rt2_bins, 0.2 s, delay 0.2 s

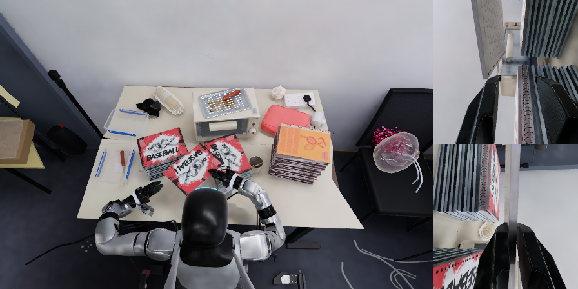R 279 6 177, 42 90 -10, 11 6 99, 5. L 237 212 129, 56 -83 7, 5 -5 -100, 31. Camera -113 -44 1037, 51 3 -86, 4 -100 -2

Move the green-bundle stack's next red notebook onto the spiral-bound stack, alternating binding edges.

0 138 143 130 125 130 118 255 131 136 124 125 127 146 155
